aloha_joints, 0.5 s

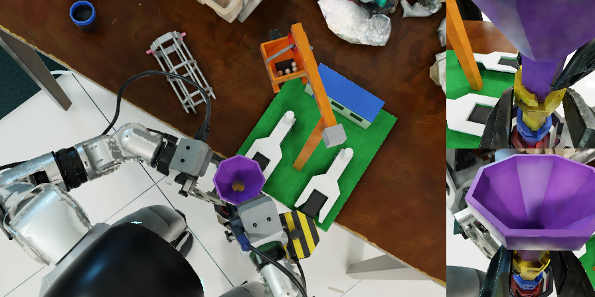R joints 1 -31 19 -45 18 37 30, 205 16 130, 43 85 -29, 89 -46 -1, 28. L joints 2 36 -19 -13 -24 -4 -48, 205 23 100, 31 -93 -18, -95 -32 2, 40. Camera 82 -61 987, 18 16 -97, 66 -75 0
[0.031, 0.621, -0.329, -0.229, -0.415, -0.062, -0.842, 0.53, 0.009, -0.545, 0.338, -0.784, 0.316, 0.641, 0.519, 0.37]

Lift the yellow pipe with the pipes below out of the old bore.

[-0.066, 0.637, -0.340, -0.145, -0.441, -0.077, -0.961, 0.00, -0.058, -0.587, 0.316, -0.703, 0.356, 0.589, 0.636, 0.00]
